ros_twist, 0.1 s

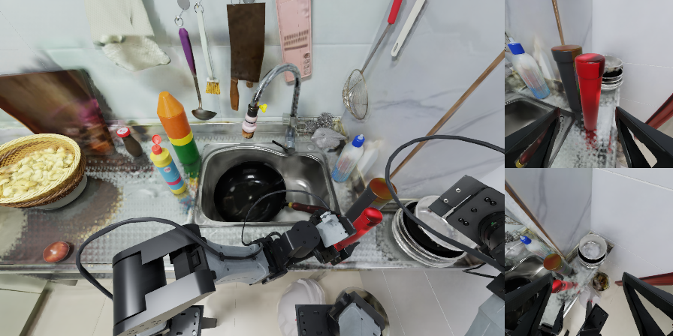R 128 -382 383, 48 -61 -64, -79 -62 0, 97. L 196 -253 154, 37 -91 -21, -93 -37 -1, 78. Camera 2 -18 695, 60 1 -80, 0 -100 -2

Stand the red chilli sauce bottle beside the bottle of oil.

right_twist: {linear: {x: 0.000, y: 0.000, z: 0.000}, angular: {x: 0.00, y: 0.00, z: 0.00}}
right_gripper: {position: 0.098}
left_twist: {linear: {x: 0.004, y: 0.004, z: 0.001}, angular: {x: 0.00, y: 0.00, z: 0.00}}
left_gripper: {position: 0.078}
